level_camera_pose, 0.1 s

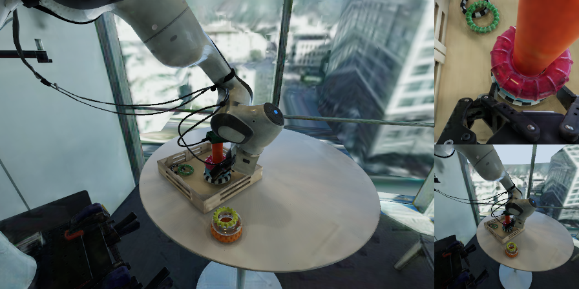R 20 454 625, -36 83 43, 78 1 63, 87. Camera 489, 0 47 88, 100 0 0
R505614406464583543578501563087

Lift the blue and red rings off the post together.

R505614407465583543578500563088
